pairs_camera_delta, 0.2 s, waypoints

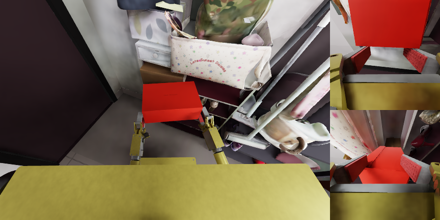R 199 8 621, -25 -89 39, -2 41 91, 72. L -124 32 606, 5 -92 40, 1 40 92, 73. Base. Camera 596, 0 -56 -83

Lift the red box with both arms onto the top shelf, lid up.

R: position x=-5 y=+7 z=-4 rotation rx=-0.1 ry=+0.0 rz=+0.0 grip=-1 | L: position x=+0 y=+5 z=-1 rotation rx=+0.2 ry=+0.5 rz=+0.4 grip=-1 | base forward=+0 left=+0 turn_left=+0.2
